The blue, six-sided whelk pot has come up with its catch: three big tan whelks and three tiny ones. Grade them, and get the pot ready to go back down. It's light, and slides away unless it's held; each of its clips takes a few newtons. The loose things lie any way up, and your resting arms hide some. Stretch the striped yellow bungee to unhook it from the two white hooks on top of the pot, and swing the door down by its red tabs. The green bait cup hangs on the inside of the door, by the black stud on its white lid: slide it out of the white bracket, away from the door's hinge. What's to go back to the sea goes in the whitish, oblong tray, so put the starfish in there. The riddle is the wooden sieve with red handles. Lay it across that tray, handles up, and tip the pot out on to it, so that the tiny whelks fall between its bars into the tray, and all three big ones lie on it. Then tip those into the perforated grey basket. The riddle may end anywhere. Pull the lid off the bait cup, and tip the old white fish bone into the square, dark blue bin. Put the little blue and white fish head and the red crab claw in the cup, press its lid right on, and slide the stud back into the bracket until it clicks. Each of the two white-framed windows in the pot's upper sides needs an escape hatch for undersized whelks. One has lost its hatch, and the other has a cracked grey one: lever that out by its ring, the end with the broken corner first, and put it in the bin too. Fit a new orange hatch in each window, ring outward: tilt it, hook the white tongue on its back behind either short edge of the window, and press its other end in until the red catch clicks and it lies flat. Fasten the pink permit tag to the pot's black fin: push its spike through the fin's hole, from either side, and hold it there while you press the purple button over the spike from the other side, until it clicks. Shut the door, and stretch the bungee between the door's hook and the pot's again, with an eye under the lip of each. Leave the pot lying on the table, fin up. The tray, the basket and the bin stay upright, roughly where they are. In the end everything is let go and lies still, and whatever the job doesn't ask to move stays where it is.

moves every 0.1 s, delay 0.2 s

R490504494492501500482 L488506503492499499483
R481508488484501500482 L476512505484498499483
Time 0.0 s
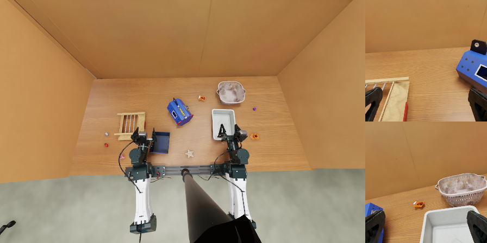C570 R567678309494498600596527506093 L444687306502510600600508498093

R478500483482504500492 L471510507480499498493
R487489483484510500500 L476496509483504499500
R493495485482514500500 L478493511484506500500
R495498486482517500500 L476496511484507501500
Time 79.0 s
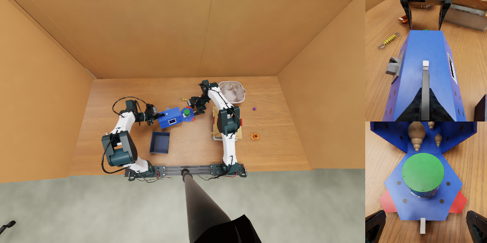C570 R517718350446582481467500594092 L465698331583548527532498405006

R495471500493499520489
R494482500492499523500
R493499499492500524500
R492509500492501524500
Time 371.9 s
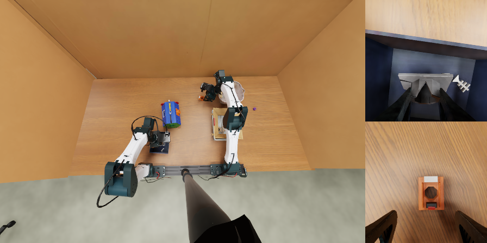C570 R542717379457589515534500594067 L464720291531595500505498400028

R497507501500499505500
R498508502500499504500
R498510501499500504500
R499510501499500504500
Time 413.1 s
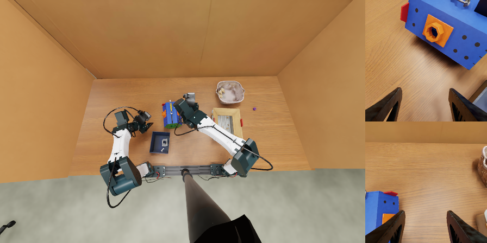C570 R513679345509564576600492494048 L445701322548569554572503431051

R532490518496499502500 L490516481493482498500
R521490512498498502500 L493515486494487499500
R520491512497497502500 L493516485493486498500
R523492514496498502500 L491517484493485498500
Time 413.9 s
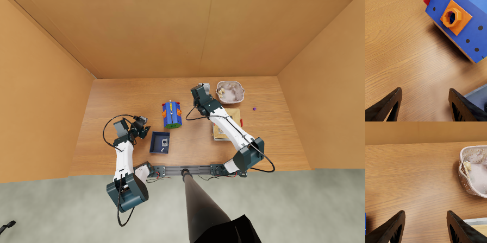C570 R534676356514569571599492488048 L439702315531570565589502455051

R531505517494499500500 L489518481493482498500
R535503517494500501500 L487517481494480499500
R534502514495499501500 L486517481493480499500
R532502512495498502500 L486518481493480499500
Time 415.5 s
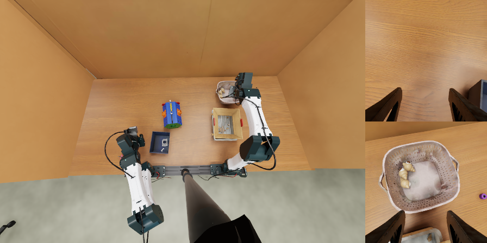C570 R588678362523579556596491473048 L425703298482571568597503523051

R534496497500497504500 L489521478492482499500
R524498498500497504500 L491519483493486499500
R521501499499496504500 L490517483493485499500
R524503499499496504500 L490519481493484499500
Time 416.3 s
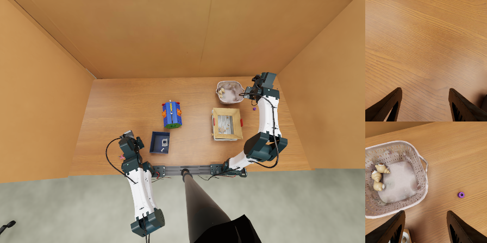C570 R611678359523582553595494468049 L420705291464572560587503549051

R526515499501496504500 L485517476493478500500
R525519498501496504500 L484516475493477500500
R521519499502496504500 L486515477494479501500
R517530496500496504500 L486515477494479501500
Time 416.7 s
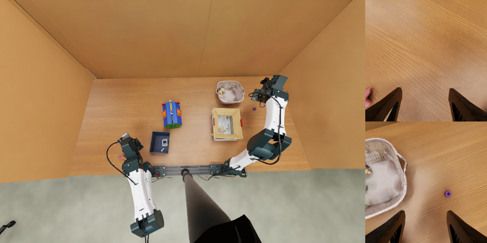C570 R624682357524582552594495465049 L415706286453573550574503567051

R514539495500496505500 L486516476493479501500
R510544492498496506500 L486516476493480501500
R508549490498497506500 L487516475492480501500
R505550491499496505500 L487516474492480501500
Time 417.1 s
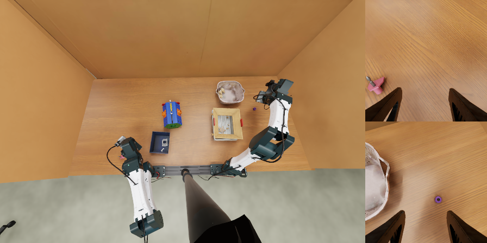C570 R632690356524582552593496464049 L412707281444572541561503579051

R504552490499496505500 L486516474492479501500
R503555488498496506500 L486515474492479501500
R503555487499497506500 L486515473492478501500
R503554488499497505500 L486513472492478501500
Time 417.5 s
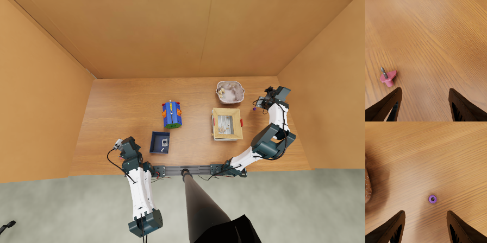C570 R637703354524581553593497463049 L409708277439573529547504588051

R498540490499496505500 L489511477493484501500
R497539497499496505500 L489510477493483502500
R497536504500496504500 L489509478493483502500
R497538505499496505500 L489509477493483501500
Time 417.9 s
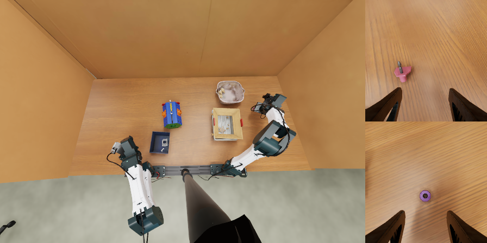C570 R640713353524582552593497462049 L406709273436574520534505594051

R495534502499496505500 L490507480494485502500
R495520502501496504500 L489509484494489502500
R495508502502496503500 L488512487494492502500
R494505501502496503500 L488515487493494502500
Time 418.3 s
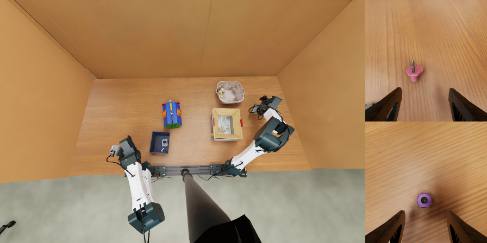C570 R641723354522583551593498463049 L402710270433574510520505598051

R495504501502497503500 L492519486491496500500
R495505500501497503500 L495520486490498499500
R495505500501497503500 L496519488490499498500
R496505500501497502500 L497519489491500498500
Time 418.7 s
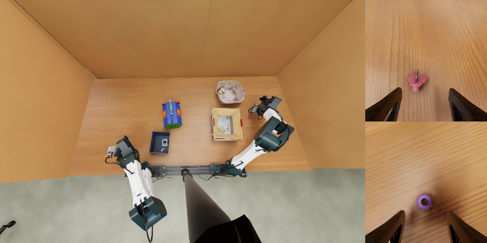C570 R641723354522583551593499463049 L399712269431572507514504599051

R497504499 L498519489491500497500
R497504498 L500518489491500497500
R497504497 L502516490492501497500
R498504497 L504515491492501497500
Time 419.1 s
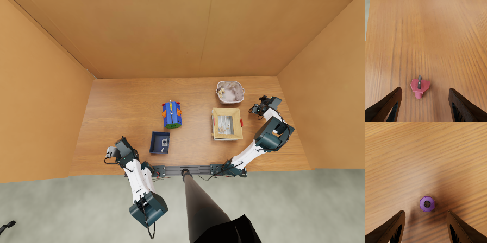C570 R640723355519583553594501466049 L396713268431572505512505599051

R499503498 L504514492493501497500
R499501499 L504513492493501498500
L504513492493501498500
L503510493494500498500
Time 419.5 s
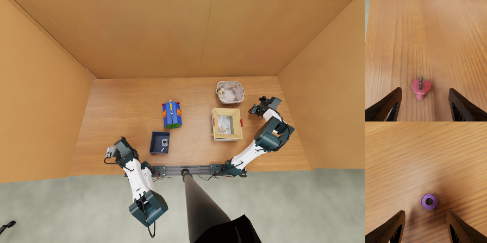C570 R639724354518583553594501466049 L397714268431573504513506599051

L501505495496500499500
L500502497
L500500498
L500500498
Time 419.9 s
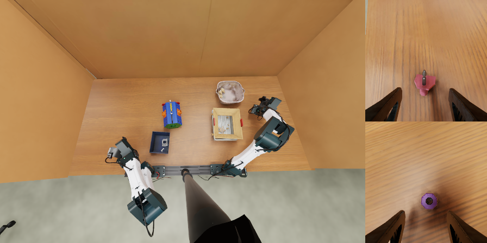C570 R639724354518583553594501466049 L398717267433574502514510598051

hold
hold
hold
hold
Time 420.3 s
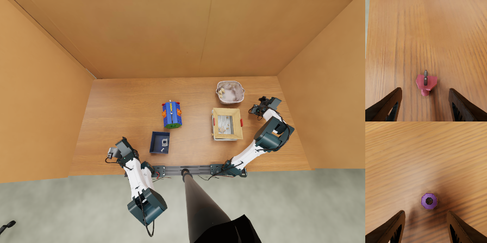C570 R639724354518583553594501466049 L397717266433574501514511598051

hold
R502503501 L498504500500500500476
R504506502 L496507500500500500476
R505509504 L494509501500500500489
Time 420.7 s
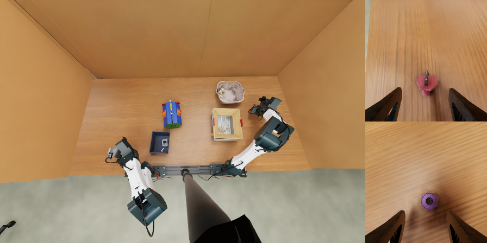C570 R640724355519583553594501466049 L397717266432574501513511598033

R505511505 L493509501
R506508506 L494508501
R507503509 L495508501
R507499510 L496508502
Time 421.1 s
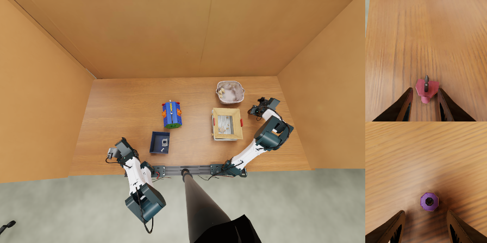C570 R639729354517584551594502466049 L395720266431573499511512599028

R507501511 L496508503501503498500
R507503510 L496508504501503498500
R506504509 L497507504501503498500
R505503506 L499505504501503498500
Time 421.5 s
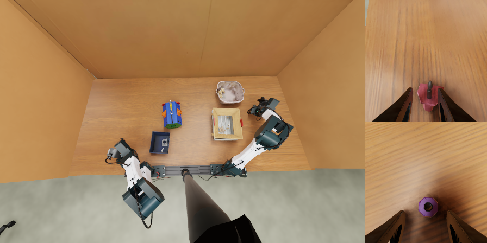C570 R641729356518583553594501466049 L393723265432573498511513598028

R504503504 L500502504501503498500
R503504504 L500501505502502498500
R503503504 L500501505502502498500
R503503504 L500500505502502499500
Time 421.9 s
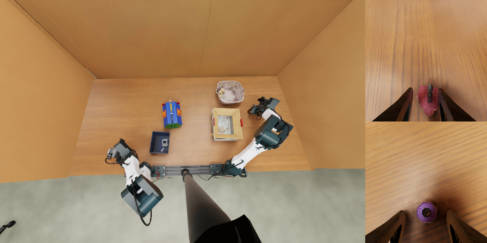C570 R641729357519583553594501466049 L393724265432574498512514598028

R503503502 L499499505
R502503501 L499499504
R501503500 L499499502
R500503500
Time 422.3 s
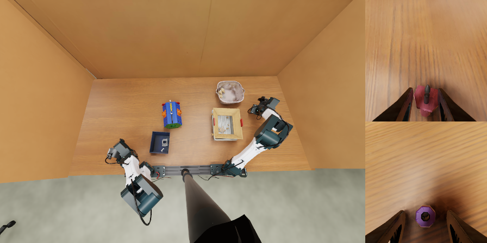C570 R642729358519582553594501466049 L393724266433574500514513598028

R500503499
R499503499
R499503499
R499503499
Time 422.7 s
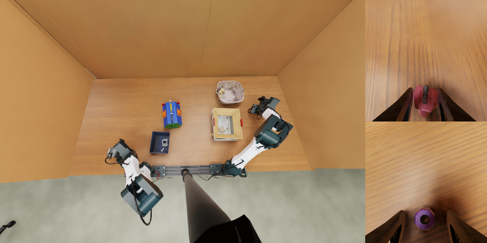C570 R642729358519582554594501466049 L393724266433574500514512598028

R499503498
R499503498
R499503498
R499503498499500501460 L499499500501500500472
R499503498499500501460 L500499500500500500472
R499503498499500501472 L501500501500500499492
R499502498499500500481
R499502498499500500481
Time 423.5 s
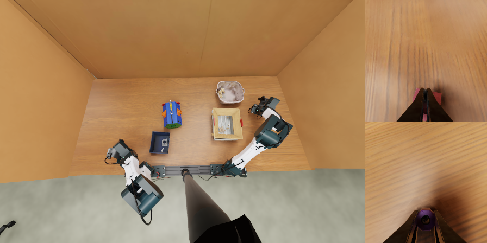C570 R642729358519582554594501466019 L392724266433574500513512598004

R499502498499500500481
R499502498
R499502498
R500502498 L499498501
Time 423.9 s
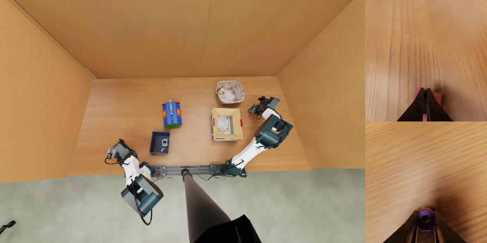C570 R642729358519582554594501466019 L393724266433575500514513598004

R500502498 L499498501
R499502499 L499498501
R499502499 L499498501
R500502498
R500502498
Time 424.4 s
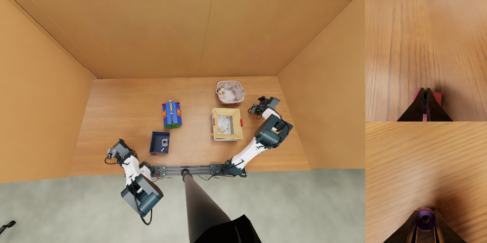C570 R642729358519582554594501465019 L393724265434575499513513598004

R500502498
R499502498
R500502499
R500502498
R500502498
R496487496499500501490 L503488501500500499496
R492472493 L506475501499500498496
R484461492500500504490 L503476504498501496496
R478450497503500506490 L498484507497501494496
R475442504506500506490 L499497504494501490496
R473433512509500505490 L501502502493502488496
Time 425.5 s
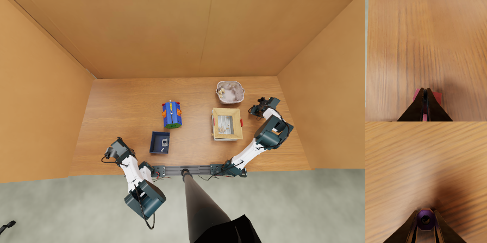C570 R636729350512590542593505463019 L394716266439579497515516598004

R471424517512499504490 L502504501493502486496
R481430522515498501490 L500502502496502491496
R482428524516498502490 L499502502495502491496
R477428521515499504490 L501503500493502488496
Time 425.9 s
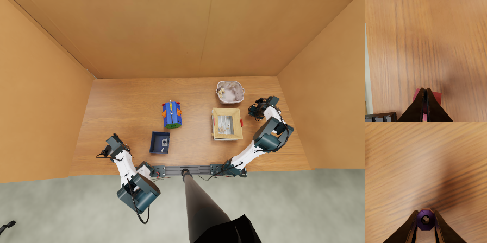C570 R628722347506592538591510460019 L394717267449586492517520597004

R481432523516498502490 L500503500495502491496
R491434529518498499490 L499503501498502495496
R487431526517498501490 L501503500496502493496
R478427521515498504490 L501503499493502489496
